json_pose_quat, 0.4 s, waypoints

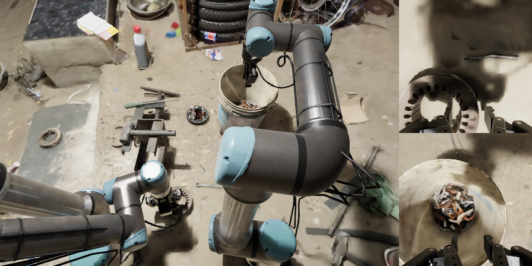R 566 -271 329, 0 1 -100, -100 0 0, 43. L 195 81 29, 0 0 -100, -18 98 0, 51. Camera -120 -47 1004, 56 -2 -83, -7 -100 -2
{"right": {"position": [0.566, -0.271, 0.329], "rotation": [0.003, -0.707, 0.707, 0.001], "gripper": 0.043}, "left": {"position": [0.195, 0.081, 0.029], "rotation": [0.000, -0.091, 0.996, -0.001], "gripper": 0.051}}

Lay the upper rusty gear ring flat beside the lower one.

{"right": {"gripper": 0.042}, "left": {"position": [0.195, 0.081, 0.021]}}
